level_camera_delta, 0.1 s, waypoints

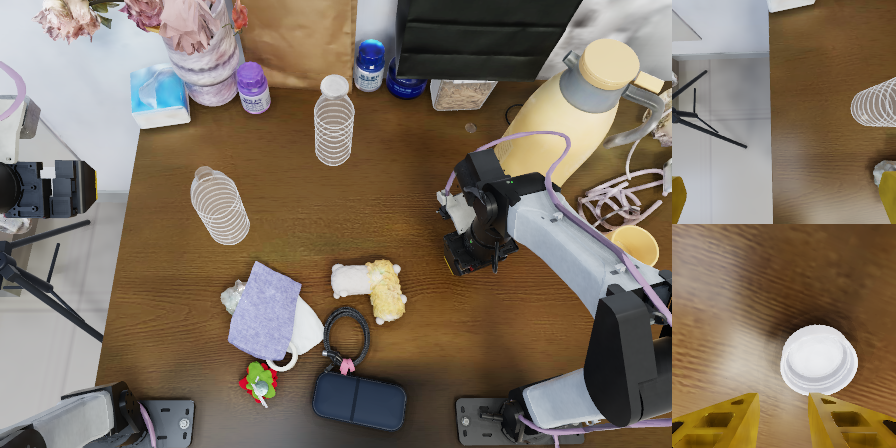R 242 805 258, 0 100 -2, 93 0 37, 25. L -351 549 271, 0 88 48, 100 0 -1, 94. Camera 852, 2 93 37, 100 -2 0

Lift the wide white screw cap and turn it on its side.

R499525505502500500499 L500500500
